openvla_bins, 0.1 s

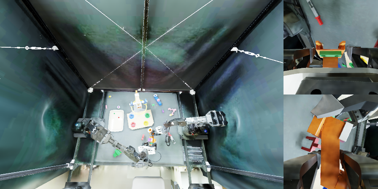R 84 348 1014, -70 61 39, -61 -21 -77, 27. L 92 406 1009, 54 -14 83, -81 18 55, 61. Camera 1240, 2 -44 -90

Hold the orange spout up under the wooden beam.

128 128 128 128 128 128 0 128 128 128 128 128 127 80
